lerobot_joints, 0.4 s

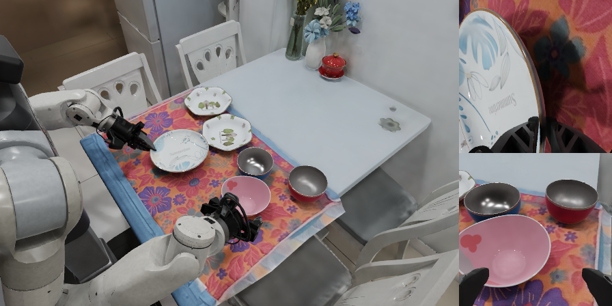R joints -114 -82 124 -133 -10 48 56, 356 -297 148, 78 24 -58, 30 -95 0, 82. L joints 118 -47 -88 -128 56 -19 -44, 324 136 59, 49 -50 -71, -50 50 -70, 6. Camera 66 -593 832, 43 52 -74, 77 -64 0
{"right_j1.pos": -114.2, "right_j2.pos": -81.8, "right_j3.pos": 124.3, "right_j4.pos": -133.3, "right_j5.pos": -9.8, "right_j6.pos": 48.3, "right_j7.pos": 56.0, "right_grip.pos": 100, "left_j1.pos": 118.5, "left_j2.pos": -47.4, "left_j3.pos": -87.6, "left_j4.pos": -128.1, "left_j5.pos": 56.0, "left_j6.pos": -18.8, "left_j7.pos": -44.1, "left_grip.pos": 7}

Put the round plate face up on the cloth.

{"right_j1.pos": -114.2, "right_j2.pos": -81.8, "right_j3.pos": 124.3, "right_j4.pos": -133.3, "right_j5.pos": -9.8, "right_j6.pos": 48.3, "right_j7.pos": 56.0, "right_grip.pos": 100, "left_j1.pos": 117.2, "left_j2.pos": -46.0, "left_j3.pos": -86.6, "left_j4.pos": -127.6, "left_j5.pos": 55.1, "left_j6.pos": -22.3, "left_j7.pos": -43.5, "left_grip.pos": 0}
